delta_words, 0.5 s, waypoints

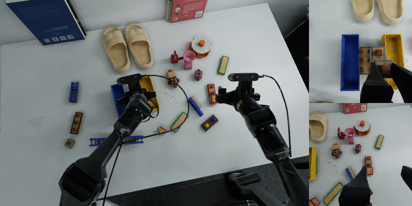R 275 714 271, -1 74 68, 100 -1 2, 67. L -71 808 283, -13 86 48, 97 1 25, 31. Camera 930, 0 96 29, 100 0 0

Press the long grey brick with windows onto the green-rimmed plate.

R right 0 open 1 L left 8 down 22 away 10 ccw 2 tipleft 1 close 13
